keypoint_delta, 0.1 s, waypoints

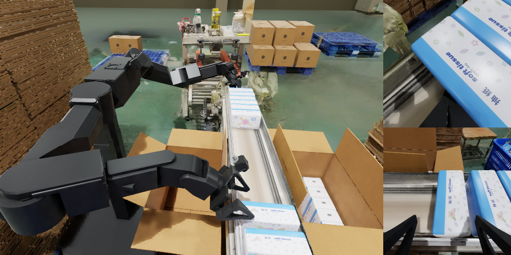R 140 463 346, 85 52 -11, -10 -5 -99, 82. L 291 566 1197, 45 75 -48, -73 1 -68, 0. Camera 933, 0 56 83, 100 0 0

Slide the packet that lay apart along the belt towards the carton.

R517522495494508489494508507 L493500453493500495495500493
